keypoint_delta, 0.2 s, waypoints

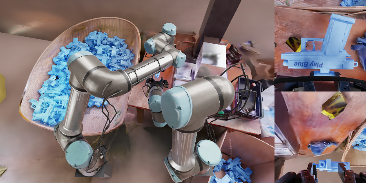R 107 825 636, 11 45 89, -99 -3 14, 55. L 155 831 730, 0 100 0, 13 0 99, 42. Camera 1461, -2 84 54, 100 3 0

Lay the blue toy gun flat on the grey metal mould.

R504505529505501499496499501 L500500500495500461505500539
